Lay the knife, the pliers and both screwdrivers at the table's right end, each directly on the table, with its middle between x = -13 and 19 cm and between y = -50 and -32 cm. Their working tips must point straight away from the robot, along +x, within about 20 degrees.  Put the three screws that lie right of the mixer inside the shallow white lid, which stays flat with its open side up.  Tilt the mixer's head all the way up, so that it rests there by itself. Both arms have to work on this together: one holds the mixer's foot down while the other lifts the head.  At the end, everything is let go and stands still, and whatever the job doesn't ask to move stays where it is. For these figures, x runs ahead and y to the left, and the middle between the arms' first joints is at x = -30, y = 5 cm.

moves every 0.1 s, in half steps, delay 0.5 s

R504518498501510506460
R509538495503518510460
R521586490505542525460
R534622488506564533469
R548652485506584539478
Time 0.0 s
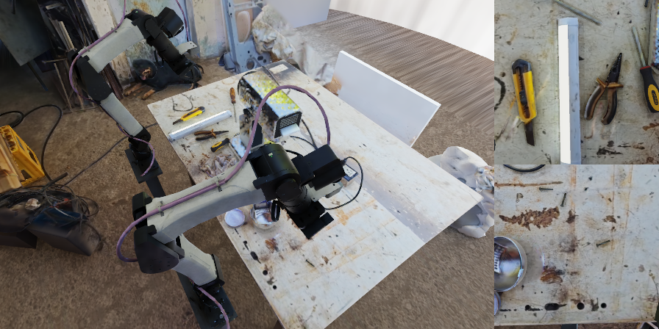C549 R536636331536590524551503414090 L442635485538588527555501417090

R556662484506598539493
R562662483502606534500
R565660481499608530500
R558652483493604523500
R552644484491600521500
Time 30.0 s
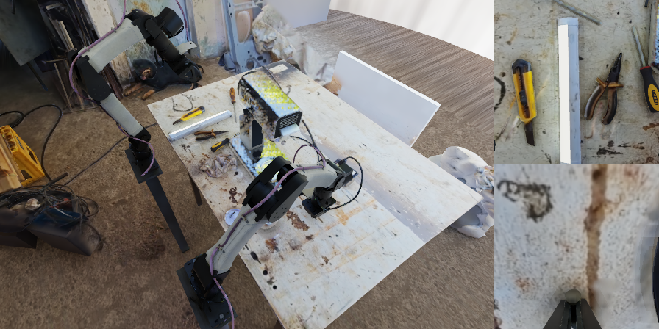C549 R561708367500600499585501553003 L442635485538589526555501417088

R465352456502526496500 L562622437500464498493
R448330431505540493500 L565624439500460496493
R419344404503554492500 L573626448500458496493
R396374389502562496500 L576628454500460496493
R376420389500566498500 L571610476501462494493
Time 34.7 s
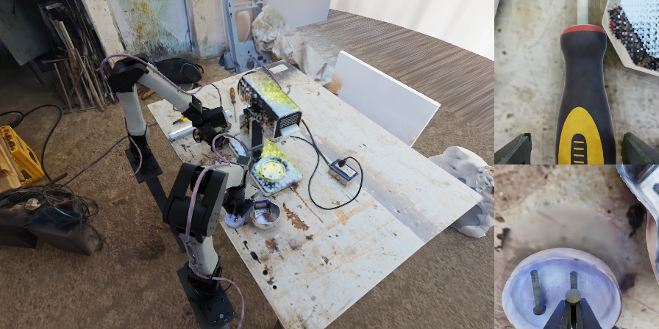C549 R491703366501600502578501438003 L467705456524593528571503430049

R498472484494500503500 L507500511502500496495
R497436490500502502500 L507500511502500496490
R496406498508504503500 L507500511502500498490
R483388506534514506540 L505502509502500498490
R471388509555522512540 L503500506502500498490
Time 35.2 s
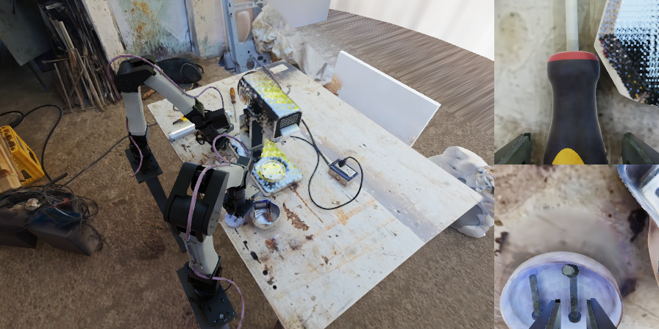C549 R491704366500600502579501438014 L470708457526592528570502429047

R452398513580530523528 L502500504502500500490
R443408522599532534508 L500502502502500500490
R437410539612526541500 L500502502500500500495
R439396559623516547500 L500502502500500500495
R441384572623502547500 L500502502500500500495
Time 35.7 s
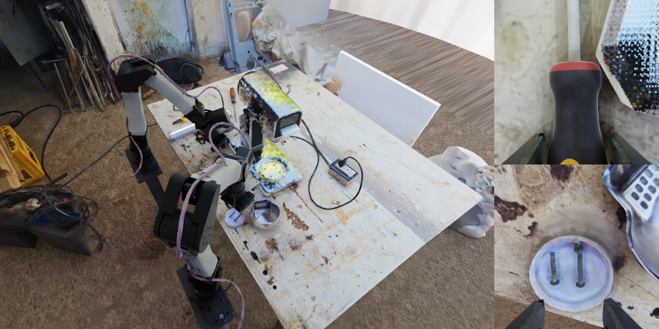C549 R491689368502599513577507437042 L471708458528592529571501429031

R443372574624490545500 L498502500500500500505
R446368568613480535500 L496496500
R449366558607474529500 L492490499
R456366547594470519500 L484470498
R458370535587468512500 L474450495
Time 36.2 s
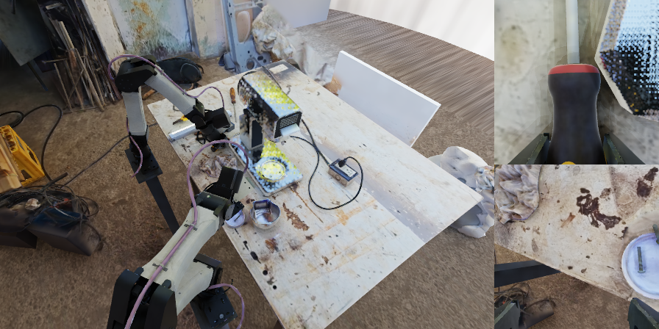C549 R480672369492566575558564450060 L471708459528591529570501429029

R463382522574472505500 L461418493498500498500
R467396510563476499500 L455392493497500492500
R476414499549484496500 L443372505486504480500
R483432494537488494500 L428368514477508473500
R487458490525492495500 L411368506462514463500
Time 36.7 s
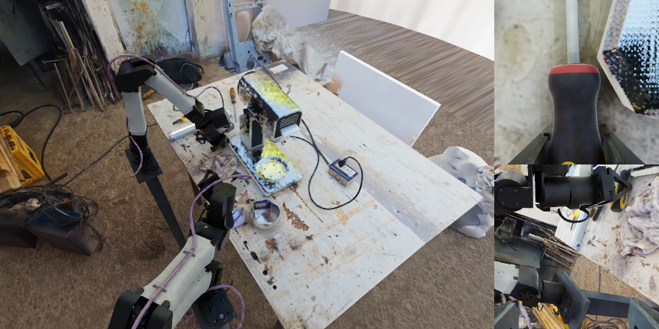C549 R473659380475516596543590496060 L469707459527592529570502429029

R489476491515494496500 L403368485451524454500
R493486493510496497500 L404372446448536446500
R495490493508498497500 L409376417449544438500
R496492496506498499500 L453390370459554435500
R498496498 L494398342470558432500
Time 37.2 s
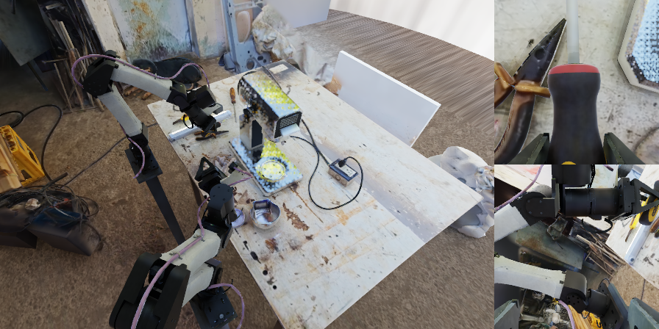C549 R470649382467495594541589519060 L461685464538588527572489432029

L548412310478564431500
L573426307478558433500
L592426315471552434500
L601414343463540433500
L604400367456532430500
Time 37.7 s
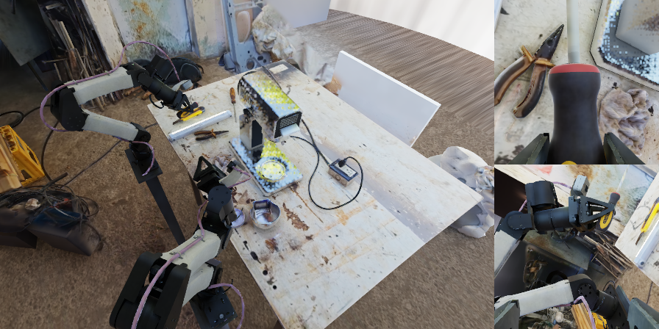C549 R469646382465490593542588524060 L442662462567574506558452434029

L603388375450532430500
L593380380446536431500
L580368381442540431500
L564360387441544433500
L547356391443548435500
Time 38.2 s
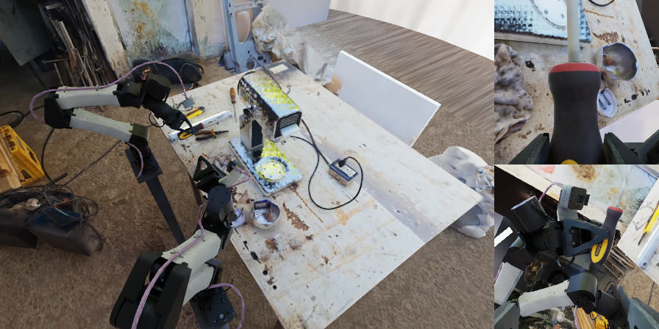C549 R469646381465490593542587525060 L455659422580547462508429430029

L526360412453542440500
L506368432462536447500
L491370455474526451500
L486386466483520458500
L485406474488516466500
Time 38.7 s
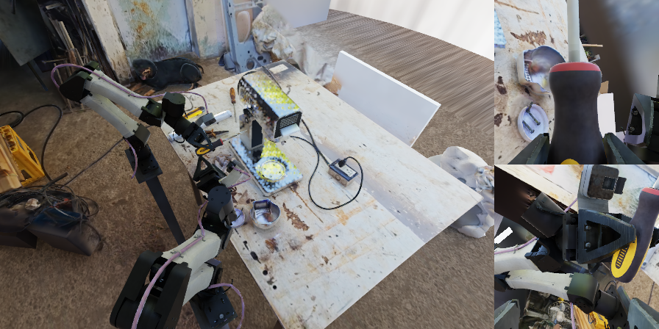C549 R469646381465490593542587525060 L472658404578523442489414451029

L486422478491514473500
L486430478493514477500
L486434478495514477500
L488442482494510479500
L489460491496506485500
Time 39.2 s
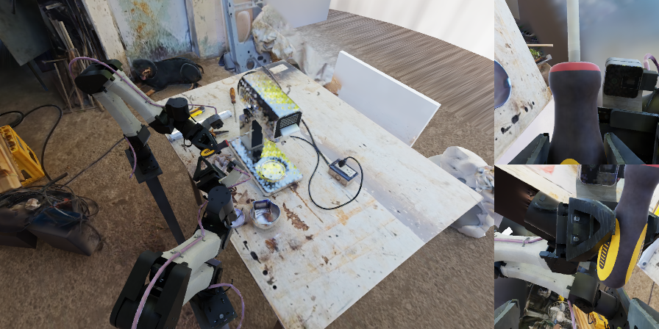C549 R469646381465490593542587525060 L476650396573502431472410467029

L492478497497504492500
L496488500
hold
hold
L502502502
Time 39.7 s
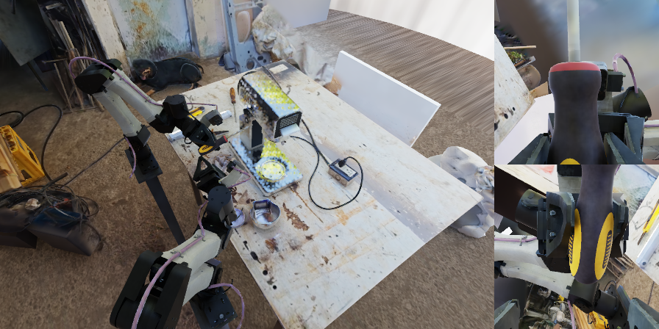C549 R469646381465490593541587525060 L475643394569494428463412472029

L502502502
L502502502
L502502502
L502504502
L502506500
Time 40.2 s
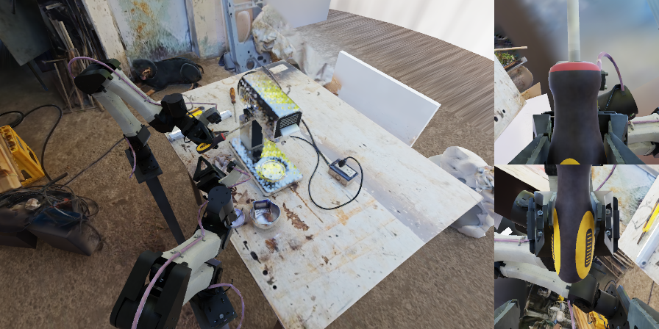C549 R469646382465490593541588525060 L474640393567491427459413473029

L502504500
L502504500
R495498509 L502504500502500502490
R492496519 L500506500
R483492538 L500506500
R482478554506504497500
R485462561513506495500
R491450559517508492500
R498448552519510492500
R499450546519510492500
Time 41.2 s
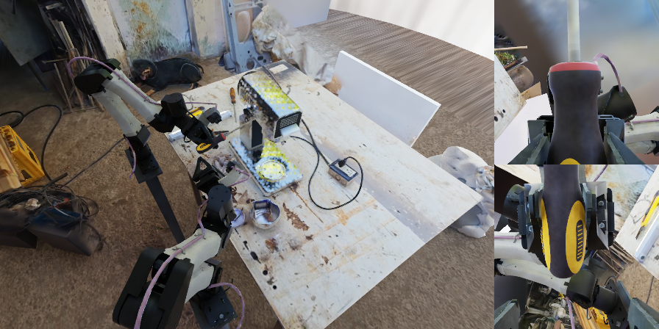C549 R467649383463493593539589522060 L474641393567491427460412473029

R502456534517508494500
R503460523515506494500
R506462515515506496500
R503464510515504496500
R503466508515504496460
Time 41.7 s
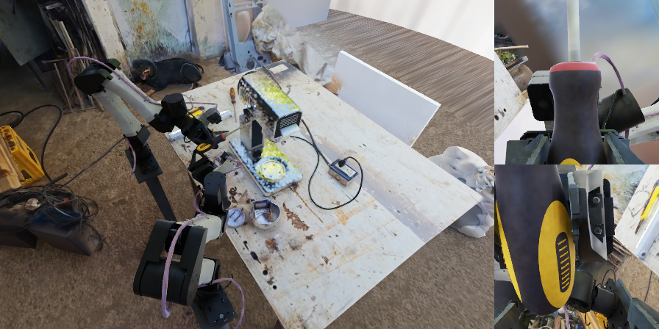C549 R462650392462496592539590520060 L475641393567492427460412473029

R503466508515504496460
R505474509511504495460 L498496498
R507484509506504497472 L498492498
R507484509504504496472 L498494498
R507484507504504498472 L498494498
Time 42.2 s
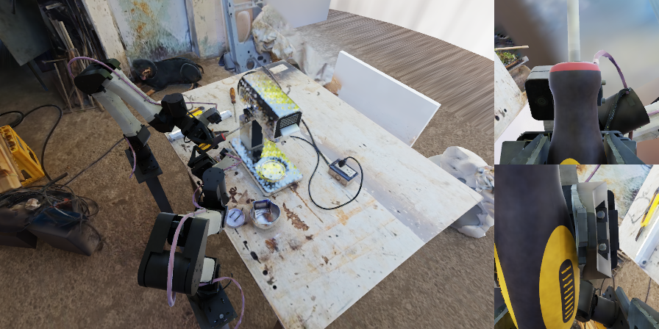C549 R462649395463495593540589521051 L475641393568492427460413473029

R505486505504504498490 L496496496498502500526
R506490503 L497500494498502500526
R504494496 L494502497500502502518
R500502486 L497508508
R511508459498500498490 L482514530501496506500
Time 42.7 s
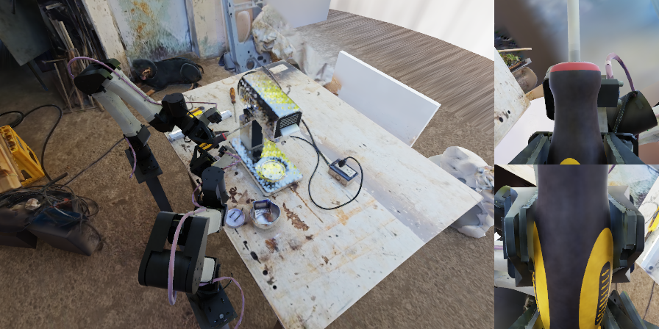C549 R462646396463492593541588524029 L475641394569492428460413472029

R524514432496502496490 L468524549503492508500
R551530409487514490490 L456544581510478515513
R564554403474522485490 L450562601518468522513
R577578406458532481490 L456584616530454534507
R585604413444536479490 L464606623537444545500
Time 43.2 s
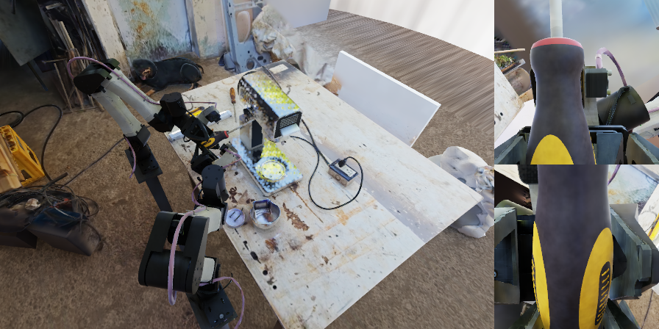C549 R464645397466491594542587524029 L474638393567489426456414473054

R594630416427540483490 L466632635543436559500
R599634415421538487490 L466652649546430574500
R599622411419534488490 L459654664549430582500
R592610406423528489490 L448652669550434588500
R586602405423520491490 L432650667547444596500
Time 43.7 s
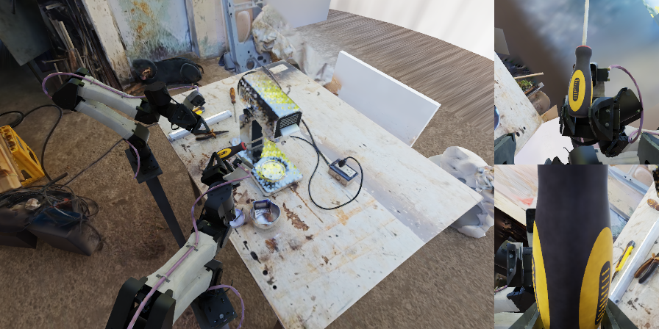C549 R483641378493495600559580508029 L462635413581492442460420456066

R583598407424516495490 L423644662543454600500
R587588408426510499490 L415638657534466605500
R591580410426508499490 L410630653528476606500
R597572409427504504490 L408618648518488605500
R597568409429502508490 L406606646512496604500
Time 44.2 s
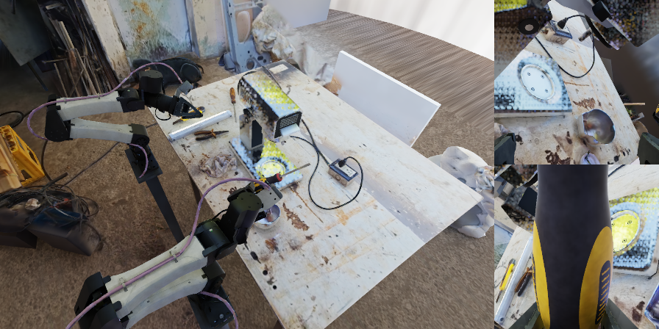C549 R511659360531539587559563450029 L456650446594533490515434427066

R601562407432498514490 L405600640501504599500
R602562403435498521490 L402596632491510596500
R598564405438494531490 L404598614480514588500
R592566404441492537490 L406602594472516583500
R586566405448488546490 L415588558470516571500
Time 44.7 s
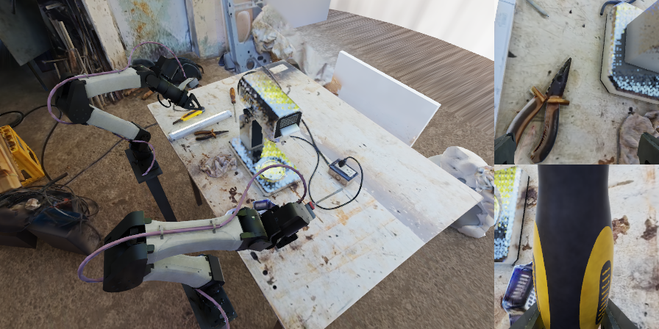C549 R532673344538573556550535421029 L446669478563576515559465427066

R576566404453486555490 L422572531469514559500
R550556419465488554490 L434546500475510543500
R522548434474488553490 L444528481478506532500
R478532461485492545490 L453520468481502524500
R458520483494494538490 L460516467482500518500
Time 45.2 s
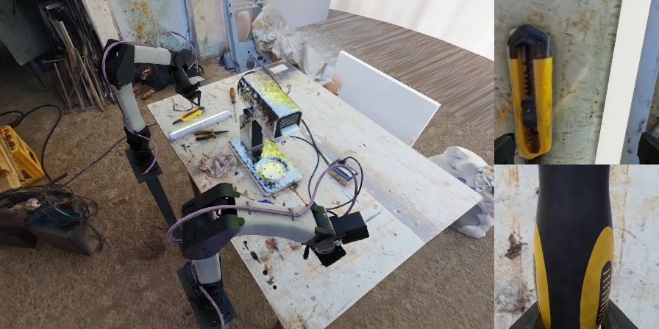C549 R561684325529594520547504412029 L436685508520597511567494426066

R444514497500498530490 L463518470482500516500
R447510502503500525490 L465518470482500516500
R455512505504502521490 L469516472482500514500
R461512506506502519490 L477512475487500511500
R461512508506502519490 L486504484491500507500
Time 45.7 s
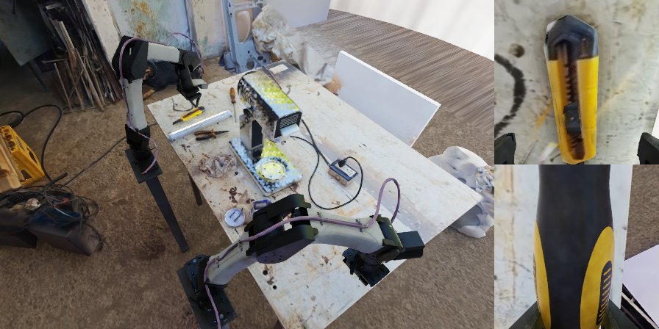C549 R580692311510600498553494415029 L432690514506600507563501423066

R465512506506502517490 L493500491
R475510505505502513490 L496500496
R483508506505502509490
R489506505504502504490
R496504504
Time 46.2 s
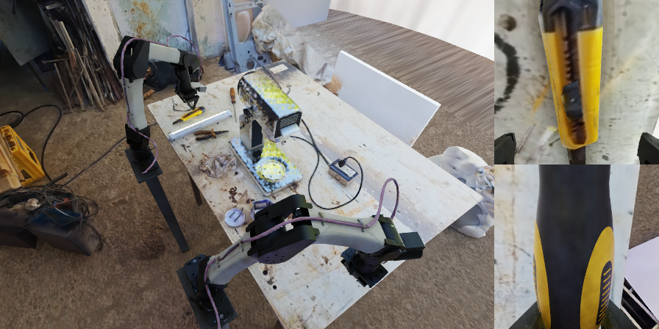C549 R577692310504600497554496416029 L428693511500600500563500422066

hold
hold
hold
hold
hold
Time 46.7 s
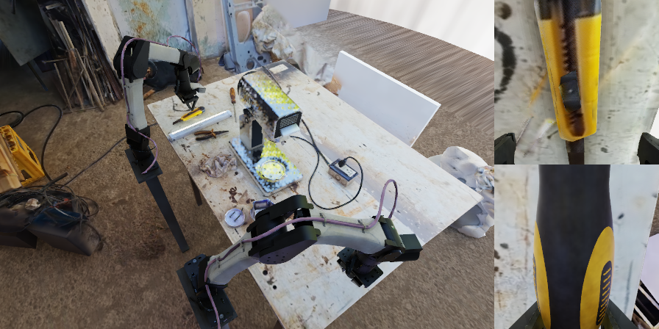C549 R574693311499600499554500416029 L427692510499600498563500422066

hold
hold
hold
R502510498 L502510502
R502520498 L502522504
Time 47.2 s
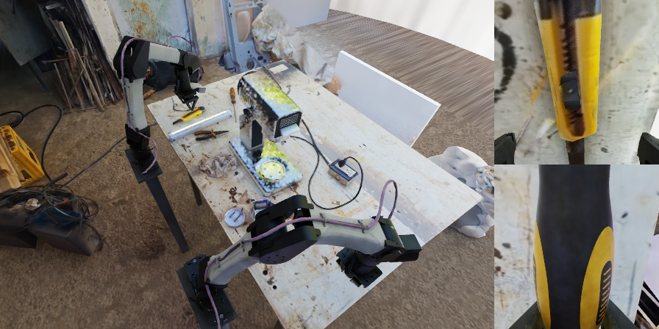C549 R573694311498600500553501415029 L427692510499600498563500422066

R502540498 L500542504
R506554499 L496560502
R508558499 L494566497
R512554499 L496564498
R514540500 L500554500
R514530500501500494490 L500550500
R512518501 L498538498
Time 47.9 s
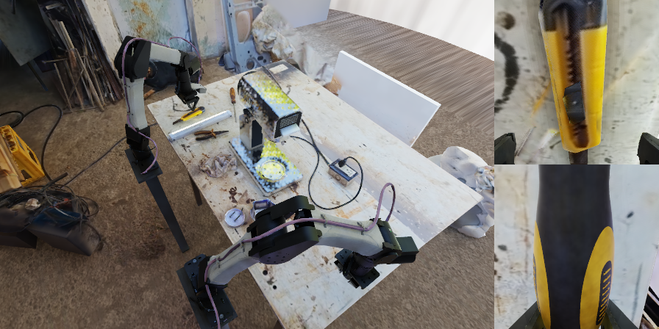C549 R572697311498600500553501415029 L428695512499600500563500423066

R510510501 L498530496
R508506501 L499518494
R506504501 L497512494
R504504500500500500520 L495510489498500500460
R502504500500500500520 L493510487496500502460
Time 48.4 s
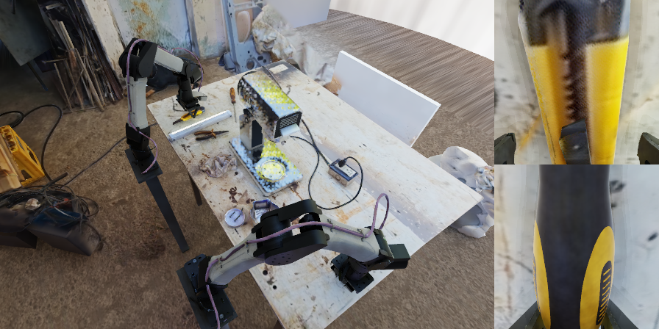C549 R572706311497600500553501415029 L427706512499600499563500423066

R502504500500500500518 L493510487496500502460
R502502500 L493510487496500502462
R500490500 L493508487496500502462
R500480500 L493506487496500502462
R500452500 L493494487
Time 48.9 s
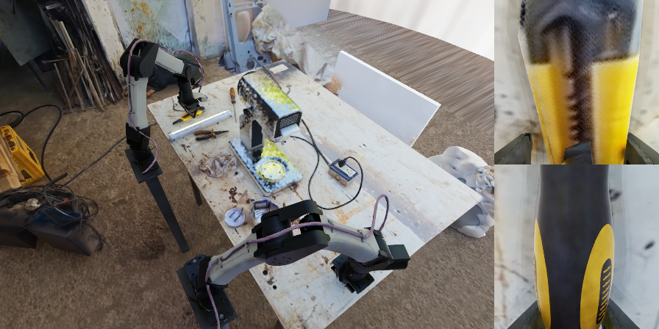C549 R573707311499600500553500415047 L428708513500600500563500423038

R500424500 L493480487
R490400513505492493526 L493450487
R475384525510484485526 L494422485
R437388557522464470513 L508392467501492488490
R408402584533446458500 L527372457509484473490
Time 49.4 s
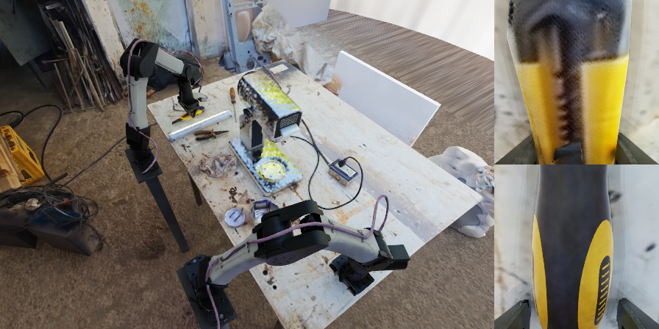C549 R573707311498600500553501415047 L428708513500600500563500423038

R388424614545426445500 L552374413508472449490
R400434635555412430500 L569394373502462430490
R411436645560404420500 L587416343488462416490
R414432649562398415500 L603416343481462405490
R412426653565396411500 L615410356471466400490
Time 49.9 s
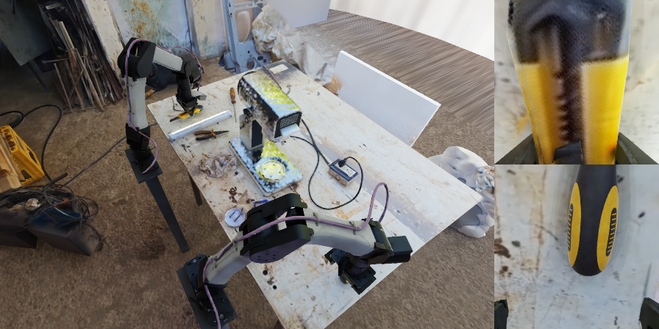C549 R564692315505600508561503421073 L427698510502600500565499424038

R405424654567394409500 L619402357463474399490
R396422653569392409500 L616400352449486403490
R392418652571392410500 L611400346440498408490
R388416648573394410500 L597408340429510419490
R385412642575398410500 L588412335424522427490
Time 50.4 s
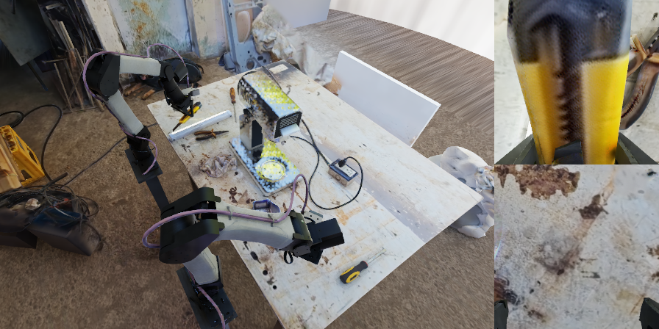C549 R537686338523584548593495463073 L437684480543590501573466440038

R388410632577404412500 L575418338421532438490
R393408624580410415500 L567416343422538445490
R394408618584414415500 L559412358429544453490
R388404614589416414500 L556406370434546458490
R396402601588424418500 L552400379440550463490
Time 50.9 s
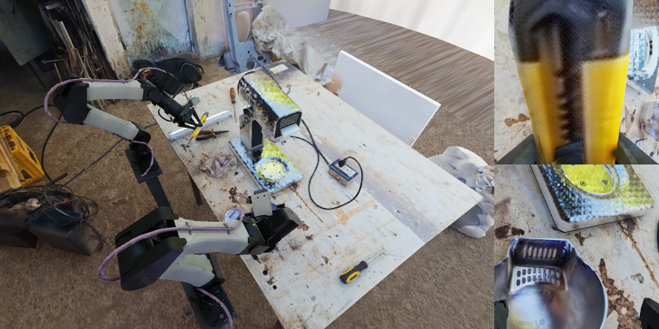C549 R515682363509553585592463513073 L452677451576562479552424461038

R405400590587432426500 L544400378444554465490
R443404560573456442500 L533400389452552464490
R464422534555472456500 L526402402460548465490
R481444510537486472500 L518402434472536463490
R489462505524492481500 L514400463485522460490
